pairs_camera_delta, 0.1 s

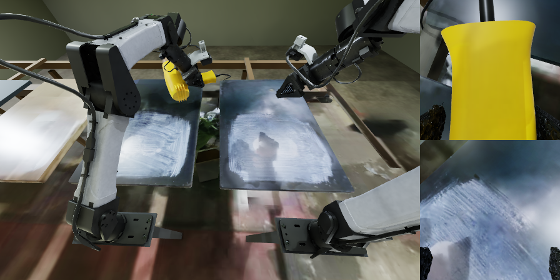R 252 -167 454, -40 20 90, 72 -53 44, 94. L -45 -263 608, 51 24 82, 29 86 -43, 69. Camera 453, -2 -58 -81

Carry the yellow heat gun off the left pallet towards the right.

R: position x=-35 y=-21 z=+22 rotation rx=+4.7 ry=-10.5 rz=-10.4 | L: position x=+38 y=+57 z=+0 rotation rx=-4.3 ry=+9.0 rz=+13.2 grip=-29
